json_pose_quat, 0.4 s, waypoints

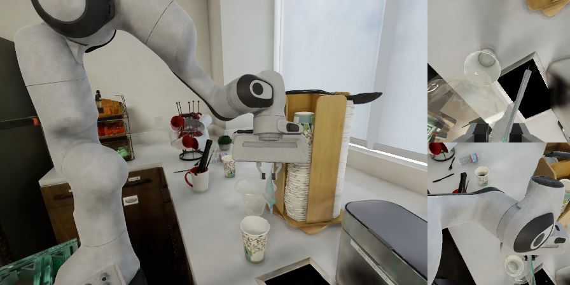R 395 -222 267, -31 -27 -91, 66 -75 0, 16. Camera -19 -571 519, 54 79 -27, 81 -58 -6
{"arm": {"position": [0.395, -0.222, 0.267], "rotation": [0.073, 0.915, 0.344, -0.197], "gripper": 0.016}}

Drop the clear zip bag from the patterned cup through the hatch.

{"arm": {"position": [0.401, -0.343, 0.250], "rotation": [0.112, 0.830, 0.515, -0.180], "gripper": 0.015}}
